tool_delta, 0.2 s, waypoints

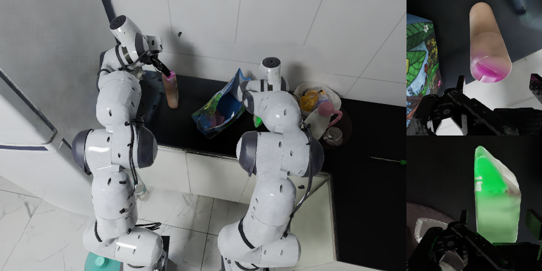R 303 980 774, 14 98 12, -69 0 73, 76. L -196 814 872, 29 91 28, -69 0 72, 82. Camera 1087, -1 85 53, 100 1 0

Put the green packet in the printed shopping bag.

R499500505500500500501 L500500500500500500501
